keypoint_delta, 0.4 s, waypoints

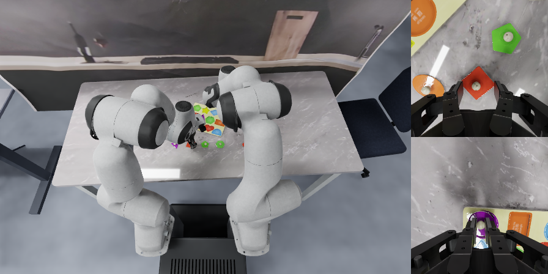R 88 1087 783, 1 100 0, -28 0 -96, 12. L -110 1095 587, 0 100 0, 49 0 -87, 46. Camera 1121, -2 87 49, 100 2 0

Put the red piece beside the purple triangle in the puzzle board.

R500498499495500489501500511 L500501503502500494497501502
